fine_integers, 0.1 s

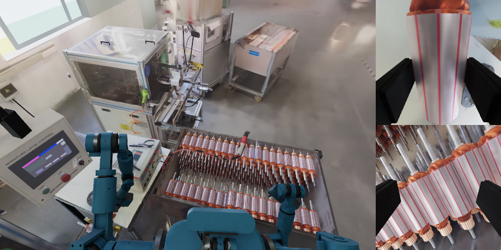R 385 -415 72, 27 1 -96, -65 -74 -19, 72. L 318 546 47, -8 49 -87, -16 85 50, 47. Camera -116 59 1202, 70 5 -71, 5 -100 -2
38499,-41487,7215,-28102,10866,-3863,7200,31828,54638,4740,2787,-29902,-7989,4696

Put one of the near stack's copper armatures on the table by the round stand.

38510,-41498,7214,-28103,10858,-3875,7200,31809,54636,4512,2773,-29901,-7973,182
